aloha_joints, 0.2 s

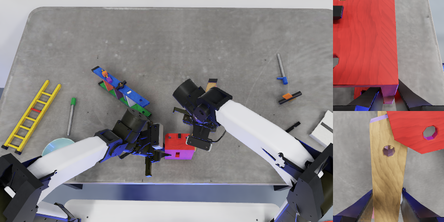R joints 42 104 84 -60 14 -122, 314 -86 108, 26 -8 -96, 30 95 0, 26. L joints -38 90 44 -11 33 43, 220 17 62, 0 -71 -71, -100 0 0, 10. Camera 13 15 839, 41 1 -91, 2 -100 0
[-0.662, 1.579, 0.768, -0.185, 0.584, 0.754, 0.11, 0.738, 1.813, 1.466, -1.047, 0.244, -2.127, 0.29]

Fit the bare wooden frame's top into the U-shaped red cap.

[-0.662, 1.579, 0.768, -0.184, 0.583, 0.753, 0.00, 0.747, 1.815, 1.471, -1.032, 0.202, -2.113, 0.00]
